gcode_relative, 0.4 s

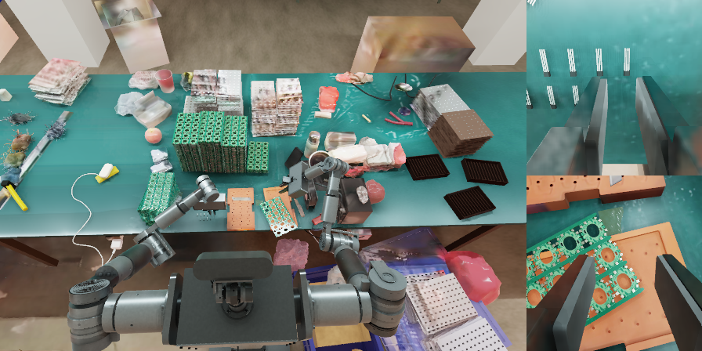R 561 -177 144, 8 59 -80, 99 -12 0, 28. L 492 163 40, 0 0 -100, 0 -100 0, 13. Camera -107 -41 1309, 54 -4 -84, -3 -100 2

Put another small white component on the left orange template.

T1 G91 G1 X0.0 Y0.0 Z0.0 A0.0 B0.0 C0.0 S27.8
T2 G91 G1 X0.1 Y-1.3 Z-4.7 A-0.1 B-0.2 C-0.3 S13.4
